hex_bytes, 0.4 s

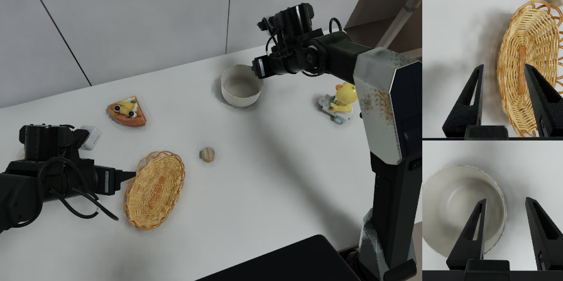R 129 581 511, -34 77 54, 90 10 42, 37. L -184 585 218, 50 77 40, 86 -42 -28, 38. Camera 663, 0 89 45, 100 0 0

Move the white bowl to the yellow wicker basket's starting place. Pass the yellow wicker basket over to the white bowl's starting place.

7257FD9038008008009A072580B96E7E27CF83F96B
